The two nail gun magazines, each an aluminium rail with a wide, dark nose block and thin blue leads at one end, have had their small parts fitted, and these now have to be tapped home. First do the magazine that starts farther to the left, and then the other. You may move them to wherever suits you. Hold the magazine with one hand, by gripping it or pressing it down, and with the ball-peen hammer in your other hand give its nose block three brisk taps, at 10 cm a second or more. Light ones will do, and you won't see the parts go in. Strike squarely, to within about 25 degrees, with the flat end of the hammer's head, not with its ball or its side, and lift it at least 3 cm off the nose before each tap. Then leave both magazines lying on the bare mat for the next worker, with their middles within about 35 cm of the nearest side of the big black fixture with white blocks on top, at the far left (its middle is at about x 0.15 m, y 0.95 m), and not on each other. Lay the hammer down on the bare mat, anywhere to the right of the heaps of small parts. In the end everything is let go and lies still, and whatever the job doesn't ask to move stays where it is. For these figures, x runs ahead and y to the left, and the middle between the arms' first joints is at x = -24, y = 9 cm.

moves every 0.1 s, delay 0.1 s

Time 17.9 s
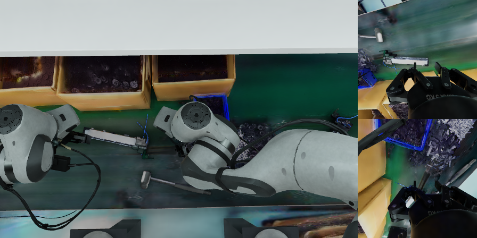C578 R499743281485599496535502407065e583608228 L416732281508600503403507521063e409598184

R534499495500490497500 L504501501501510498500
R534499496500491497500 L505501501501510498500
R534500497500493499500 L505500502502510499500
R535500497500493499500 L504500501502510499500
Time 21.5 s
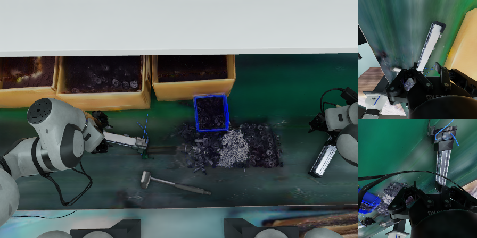C578 R625745283489599488573500432065e632615191 L440744284526597497500503600063e411600204

R530505500500494500500 L509507499501509499500
R529505500500495500500 L509506499502509499500
R517503500500497500500 L505504499501505499500
R513503500500497500500 L504504499500504499500
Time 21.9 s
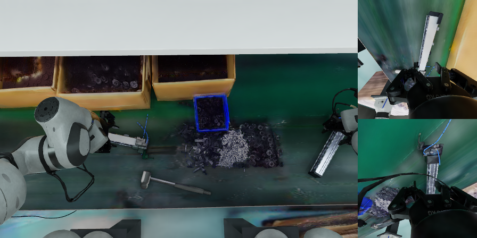C578 R636747283490599488577500436065e635618190 L443746284526596496510502599063e411600207

R513502500500497499500 L504504499500505499500
R516503499500497500500 L506503499500505499500
R512503500 L504503499501504499500
R508503500500498500500 L503502499
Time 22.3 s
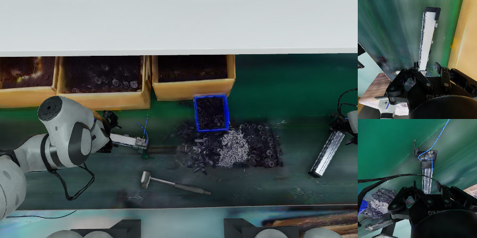C578 R642747283491599488579500439065e636619190 L444747284526596495517501598063e410601209

R506502500 L503502499500502499500
R505501499500498500500 L503503498500502500500
R507501500 L503503498500503500500
R507502500 L503502499
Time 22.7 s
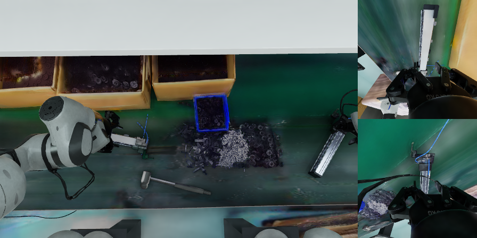C578 R645748283492599488581500441065e637620190 L445748284526596494521500598063e409602209

R505502500500498500500 L503502499500502499500
R502501500 L502501499
L501501498
hold
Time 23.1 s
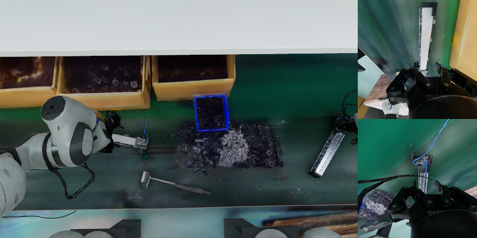C578 R647748283492599489581500442065e638621190 L446748285527596494522500598063e408602210

L501501499
L501501499
hold
hold
hold
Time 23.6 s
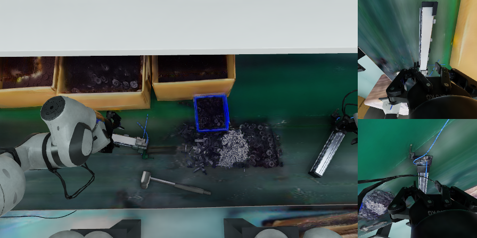C578 R647748283492599488582499442065e638621190 L446748284527596494522500597063e408603211

hold
R498512498 L503511498
R497523497 L505521497
R496530498 L508528497
R497528499 L505527498
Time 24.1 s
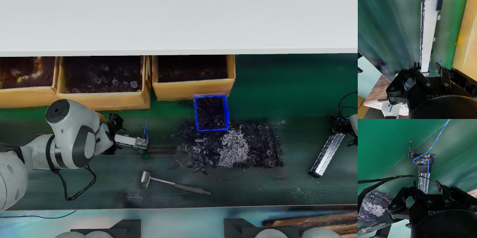C578 R645756282491599488582500442065e640623192 L448755283527596494522500597063e405605216

R499518499501500499490 L503519500500500500493
R500512500501500500490 L502511501500499500493
R501504500500500500460 L500503502500499501460
R501502501500500500460 L500501501500500501460
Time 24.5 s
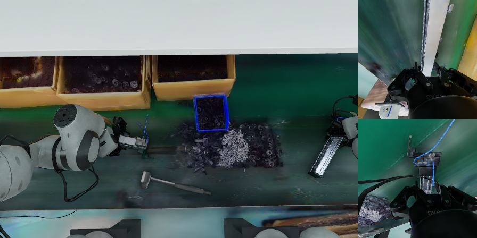C578 R645761281491599489582500442053e642626193 L449761282527596494522500598054e403609222

R501500501500500499460 L500499502500500500460
R501500500500500499460 L498499502500500500460
R500500500500500500466 L498500499500500500466
R500500500500500500467 L498500499500500500468
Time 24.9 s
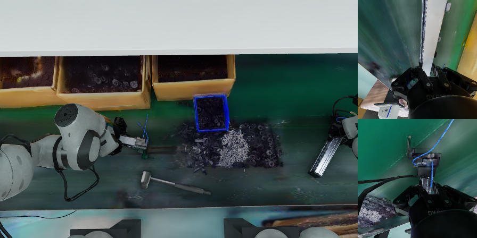C578 R645761281492599488582500442033e642626193 L450761283527596494522500598033e403609222

R496486501500500500467 L495490498500500500468
R493473501500500500467 L492479498500500500468
R491461499 L491471500
R492462497 L494471500
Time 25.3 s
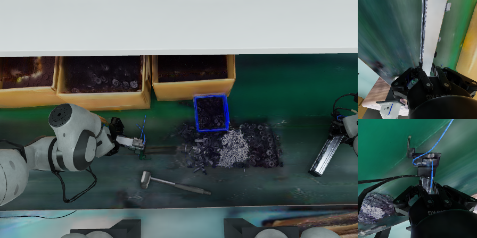C578 R643753282492599488582500442033e639623192 L446755282527596494521500598033e404606216

R494479498 L499483499
R499493499 L500494501e499498494
L503499502e495502502
R501499501 L503499504
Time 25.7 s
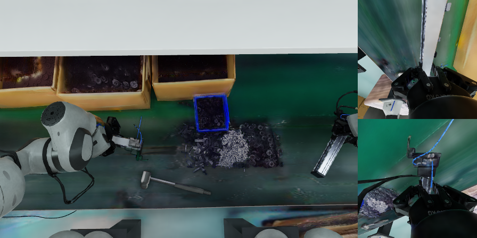C578 R641748281491599488582500442033e636619189 L446751281527596494522500598033e407603210

R501498502 L501498503
R501498501 L502498503
R501498501 L501499502
hold
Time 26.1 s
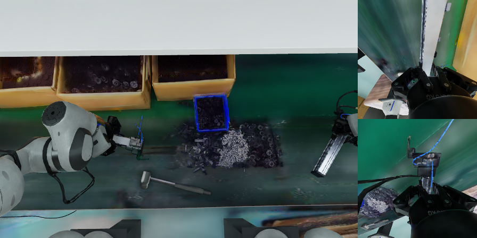C578 R641748282492599488582500443033e636619189 L446751282527596494522500598033e406603210

hold
hold
hold
R485498496500502500490 L486500498
R470497493500505500490 L472500496
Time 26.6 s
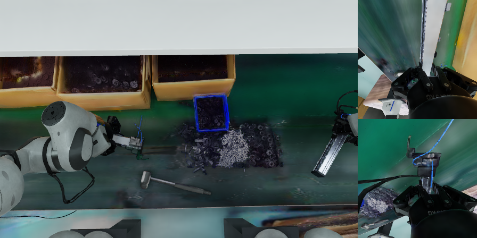C578 R640747281491599488581500442033e634618189 L445751282527596495521499598033e405603209

R464497492500505499490 L464501494
R467497493501505499490 L467501494
R469496493501505500490 L470500494
R469497492500505500490 L469500494499500501490
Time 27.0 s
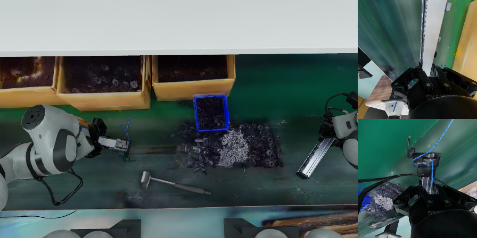C578 R627746278491599489577500437033e630614188 L432751280528596495521499598033e403603206

R468497492500505499490 L467501493
R466496494501505499490 L468500494e489501490
R467497493501505500490 L467500495500500500490e487502489
R468498493500506500490 L468500495
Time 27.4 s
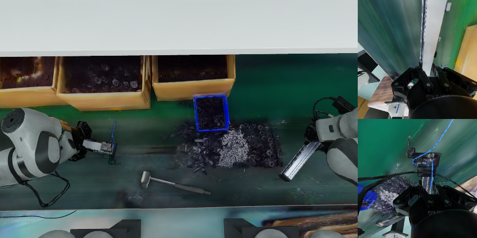C578 R612745274490599490572500431033e624609186 L417751277527596494520500598033e400603202

R468497495500506500490e488493498 L469501495
R467497496501505500490 L469500495500500501490
R467498495501506500490 L468500495
R467498496501507500490 L467501494500499500490e487504491
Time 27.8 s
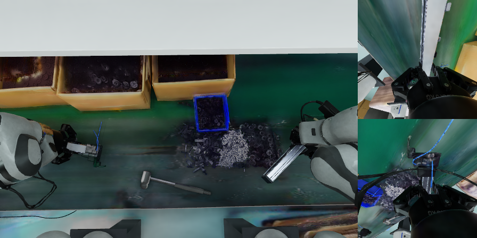C578 R598744272489599490566500425033e620607185 L404751275527596495519499598033e395604198

R467497496500507500490 L468501494e485505492
R466498498500507500490 L468501495
R467498498500508500490 L468501494
R467499498501508500490 L469500495
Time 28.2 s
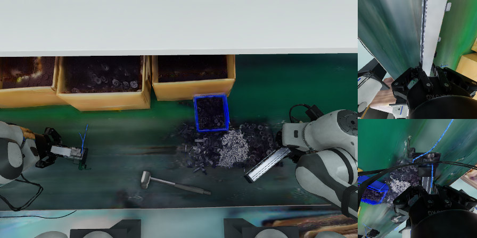C578 R585743270489599491558499418033e618606186 L391752272527596496518499598033e391605195

R466499498501508500490e498499505 L469500495
R465500499501508500490e498499508 L467501495
R466499500501508500490 L468501495499500500490
R466499500501508500490 L469501495
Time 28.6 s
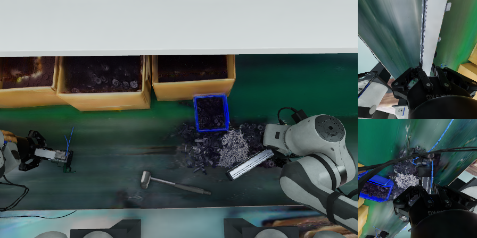C578 R570743268488599493548500412033e615604189 L377752270527596496518499598033e387607192

R466500500500509500490 L468501495499500500490e483509490
R465500501500509500490 L468501495e482510489
R465500501501508500490 L471508495
R465500501501509500490e490497514 L475515496
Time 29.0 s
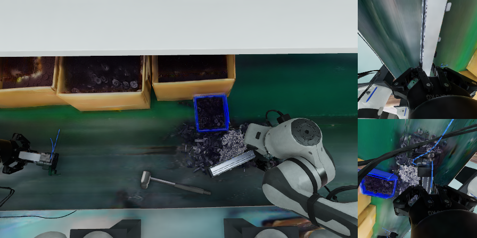C578 R557743267488599495536499407033e610603194 L364753267527596495517500599033e380611190

R466500500500509501490e491498514 L478517497500500500490
R466500501500509500490 L487512499
R466499502501509500490 L495506499
R465500500501508500490 L502503500
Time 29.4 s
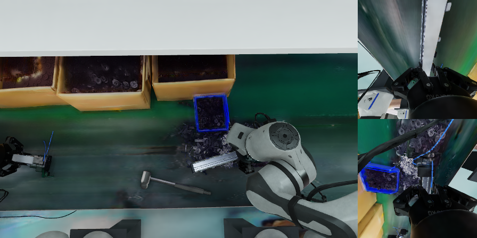C578 R543743266487599496524499403033e604601199 L359758266528596496517499599033e375615189

R465499500501509500490 L501503500
R466499502500509500490 L499504498
R466499502500508500490e479498512 L499504499
R465500502500508501490e476498512 L500504500
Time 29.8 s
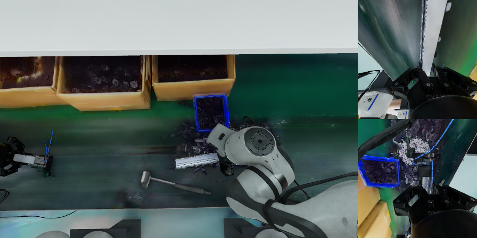C578 R530743265487599498513499401033e595599202 L359759266528596496517500599033e374615190

R466500503501508501490 L500503500
R466501502501508501490
R465501504501507499490 L499501500
R464501505500506500490
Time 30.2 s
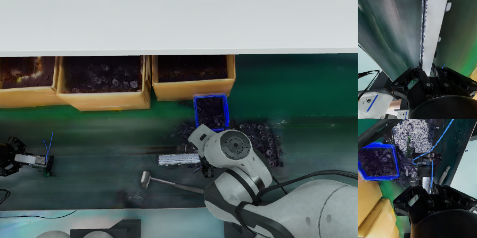C578 R515743265486599500501500400033e580599204 L359760266528596496517500599033e373616190

R466500506500506500490 L499501500
R466501506500505500490e439503478
R466501507501505500490e433508470
R466500508501504501490
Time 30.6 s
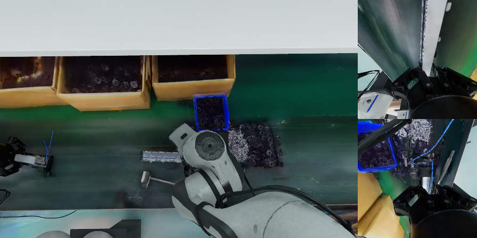C578 R501744266487599501493500400033e560600199 L359760266527596496517500599033e373616190

R464501508501503501490
R468501510499503501490
R469500512
R466501511500502500490
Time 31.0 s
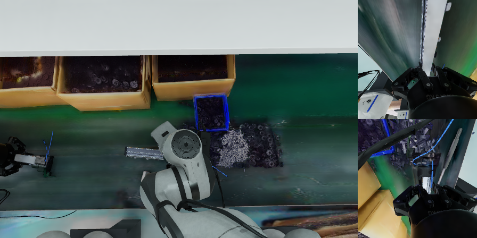C578 R487745269486599501489499401033e543605192 L359761267527596495517500599033e373616190

R465502511
R468502512
R468501513500501500490
R467501513501502500490
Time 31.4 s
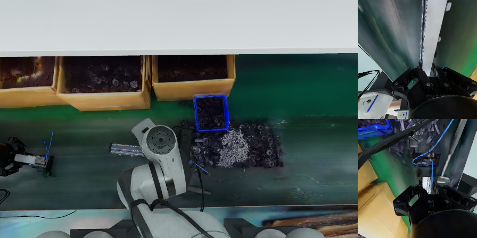C578 R474746271487599501488499401033e531612191 L359761267527596495517500599033e373616190

R467500512
R467501512
R467500513500501501490e478520499
R468500514e479521500
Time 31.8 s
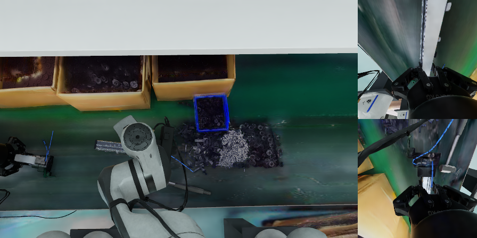C578 R462748274487599502487500401033e524618191 L359761266527596495517500599033e373616190

R467500512500501500490
R466500512
R467499513501502500490
R467500514
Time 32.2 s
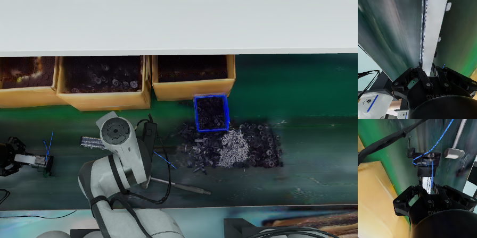C578 R446750278487599501485499401033e515628192 L359761266527596495517500599033e373616190

R467501513
R467500513
R475511512500501500490
R480522509
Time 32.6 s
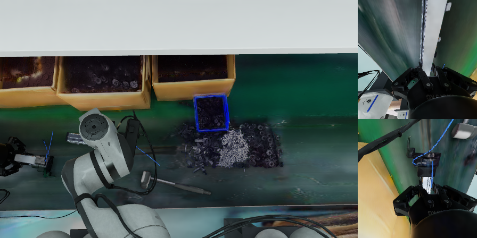C578 R434753281487599501484499401033e509637195 L359761266527596495517500599033e373616190

R484524508
R490514507
R496504505
R500500500500500500490
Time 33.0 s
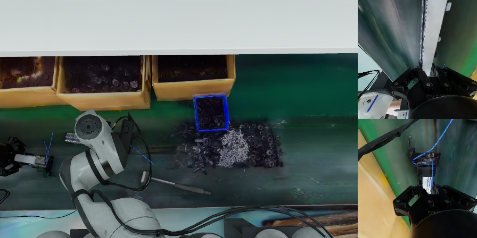C578 R430761282488599501484499401033e506644198 L359761266527596495517500599033e373616190

hold
hold
hold
R500500500500500500532
R500499500500500500532
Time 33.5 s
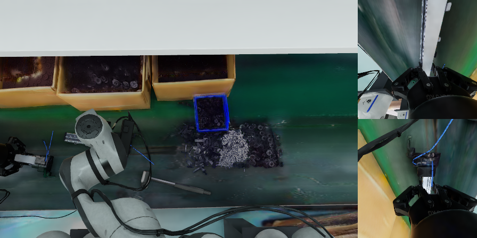C578 R430761282487599501484499401033e506644198 L359761266527596495517500599033e373616190

R500499500500500500532
R500497503501500500524
R503477502501500500516
R505459500500500500507
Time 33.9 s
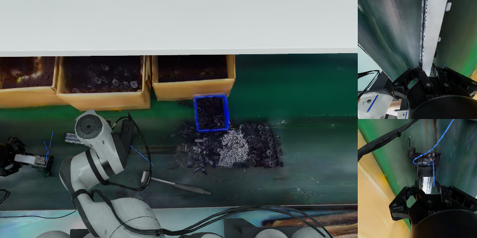C578 R430760282487599501485499401065e507641197 L359761266527596495517500599033e373616190

R515452492
R523461487500501500500
R529486481
R529499477501502500500
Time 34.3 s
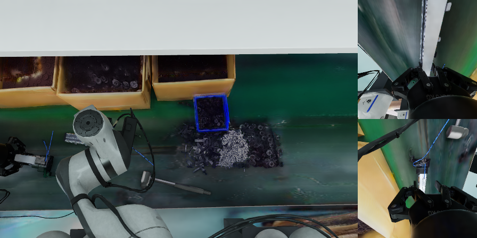C578 R437743277487599501484499401065e513630193 L359761266527596495517500599033e373616190

R526505482
R525503484501502501493
R526502481501501502493
R526504480501501501495
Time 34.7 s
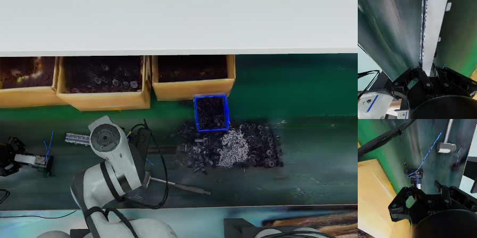C578 R448746270487599502481499402057e519623187 L359761266527596495517500599033e373616190

R525503481e513487484
R525503481500501501500e513488485
R524503482501502502500
R525504481501502502493
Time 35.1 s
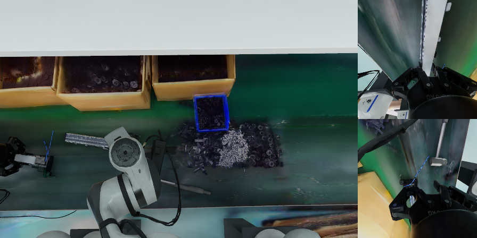C578 R457747263486599502480499402057e524618182 L359761266527596495517500599033e373616190

R526503481501501501493
R525503482
R525503481501501501500
R524504481500502502500
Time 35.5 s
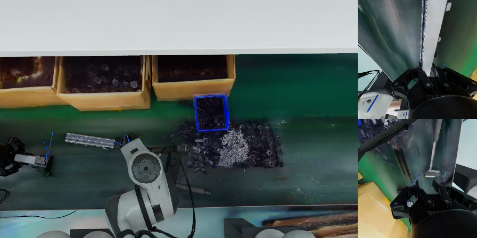C578 R469749255485599504478500402050e531612180 L359761266527596495517500599033e373616190

R525504483
R514501491
R509500493500501500494
R510501492501501500494
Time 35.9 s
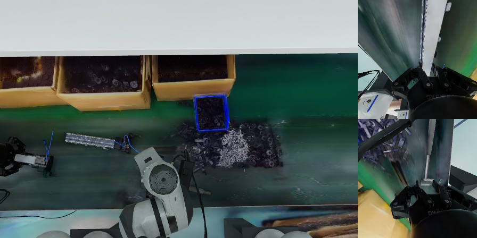C578 R476751250484599504476500403049e537608180 L359761266527596495517500599033e373616190

R513502490
R510501493
R507500495
R506500496
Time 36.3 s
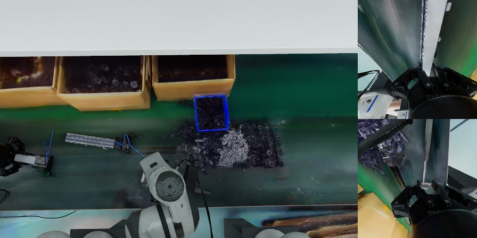C578 R480751247484599505476501403045e539607180 L359761266527596495517500599033e373616190

R507501495500501501500
R507501496
R506500496
R504500496
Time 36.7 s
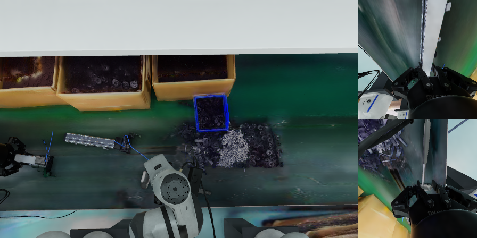C578 R482752245484599504475500403045e541606181 L359761266527596495517500599033e373616190

R502500498
hold
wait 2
R498510502
R496521503
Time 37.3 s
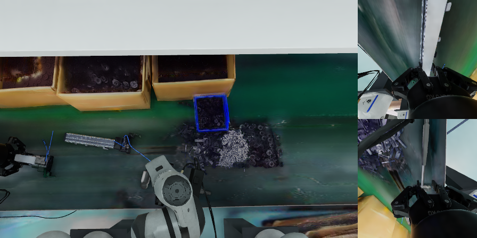C578 R483753245483598504475500403045e539607181 L359761266527596495517500599033e373616190

R496529505
R494528504
R494519502500500501485
R497513502499500501485
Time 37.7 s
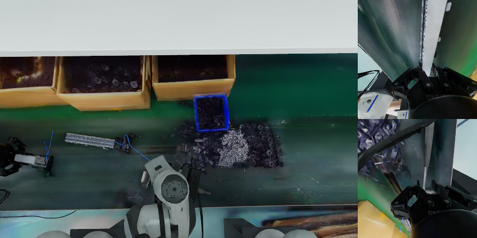C578 R481763246484599505475501403042e530613180 L359761266527596495517500599033e373616190

R499505500499500501460
R499502500500500500468
R499500500500500500470
R500501500500500500477
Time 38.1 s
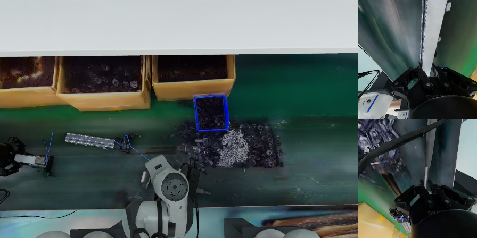C578 R481764246483598504475500403013e528614181 L359761266527596495517500599033e373616190

R501501501500500500486
R501501501500500500489
R501501501500500500489
R501501501500500500489
R495483504
R490465507
